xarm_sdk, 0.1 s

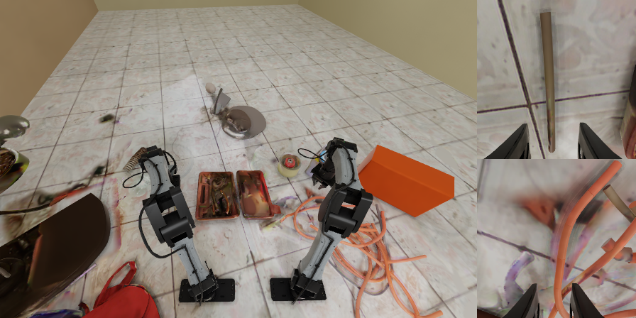R 375 -308 126, 0 1 -100, -76 -65 -1, 23. L 345 345 106, 2 1 -100, 13 -99 0, 35. Camera -66 76 841, 64 -3 -77, -1 -100 3
right.set_servo_cartesian([374.7, -307.8, 126.3, -179.6, 0.0, -49.2])
right.set_gripper_position(202)
left.set_servo_cartesian([345.4, 344.9, 105.9, -179.8, -1.3, 7.6])
left.set_gripper_position(304)

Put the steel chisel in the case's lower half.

right.set_servo_cartesian([374.6, -307.8, 126.2, -179.6, 0.0, -49.2])
right.set_gripper_position(200)
left.set_servo_cartesian([343.4, 348.1, 94.3, -180.3, 0.4, 7.7])
left.set_gripper_position(295)
